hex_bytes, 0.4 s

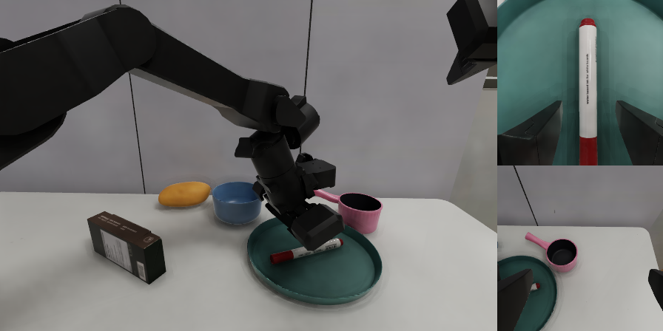R 292 5 337, 0 65 76, 100 0 0, 86. L 98 268 391, 39 91 14, 36 -2 -93, 39. Camera 312, 0 34 94, 100 -1 0

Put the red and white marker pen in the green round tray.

8008008008008008000008378086F48008008008C2
